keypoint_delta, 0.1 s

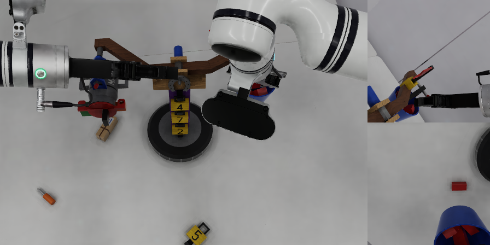R 129 530 367, 22 89 41, -92 6 38, 27. L -30 431 309, 93 32 17, 35 -75 -56, 29. Camera 799, 0 89 46, 100 0 0

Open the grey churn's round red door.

R500500500496501501504500498 L500500500498503503502497498
